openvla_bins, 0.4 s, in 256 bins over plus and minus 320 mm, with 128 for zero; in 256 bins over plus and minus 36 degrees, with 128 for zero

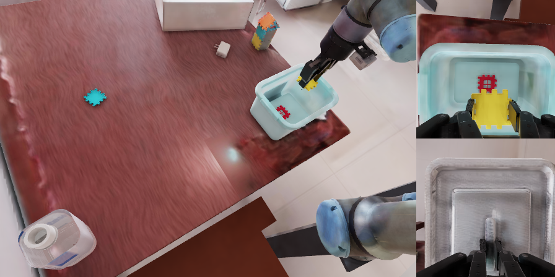R 545 -356 752, -17 43 89, 57 77 -27, 13. L 290 -168 717, -17 45 88, -81 44 -39, 47. Camera 686, 17 -45 -88

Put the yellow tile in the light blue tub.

128 128 128 128 128 128 1 123 137 155 128 128 128 19
